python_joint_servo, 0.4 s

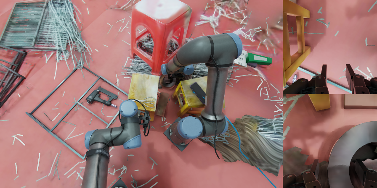R joints -125 -132 -116 -38 96 -158, 316 -618 43, -15 24 -96, 85 53 0, 61. L joints -126 -86 -127 -58 90 103, 244 -71 319, -1 0 -100, -64 77 0, 32. Camera 73 19 1208, 29 -27 -92, -69 -72 0
right.servo_j([-2.178, -2.295, -2.027, -0.658, 1.679, -2.765])
right.gripper.move(0.061)
left.servo_j([-2.198, -1.495, -2.210, -1.009, 1.566, 1.800])
left.gripper.move(0.032)

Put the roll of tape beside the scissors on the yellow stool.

right.servo_j([-2.178, -2.329, -2.023, -0.628, 1.678, -2.765])
right.gripper.move(0.021)
